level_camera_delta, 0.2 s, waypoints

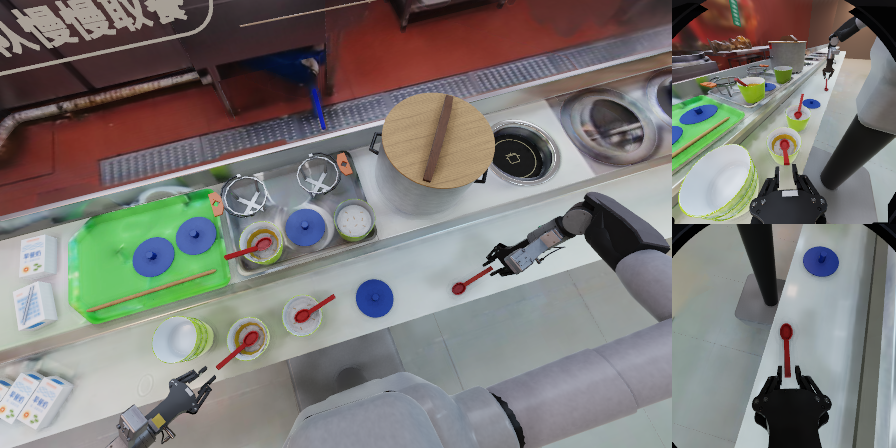R 440 887 187, -43 86 -26, -52 -1 85, 23. L -306 823 -85, 58 50 65, 75 1 -67, 24. Camera 845, 0 94 34, 100 0 0

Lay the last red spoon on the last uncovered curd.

R495511496500500500501 L500499500499500500501
